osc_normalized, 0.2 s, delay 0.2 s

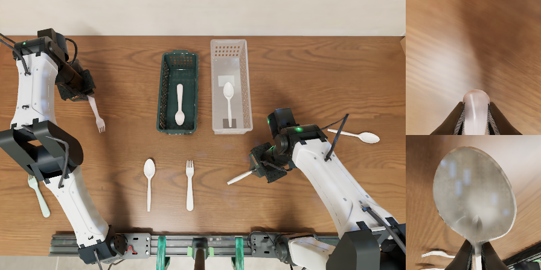R 221 -163 70, -18 31 -93, -91 -42 3, 9. L 474 378 64, 1 0 -100, 43 -90 0, 21. Camera 147 -6 750, 27 0 -96, 0 -100 0

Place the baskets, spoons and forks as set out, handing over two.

[-0.028, 0.109, -0.002, -0.009, -0.005, 0.225, 0.99, -0.001, 0.003, 0.000, 0.000, 0.000, 0.000, 1.00]
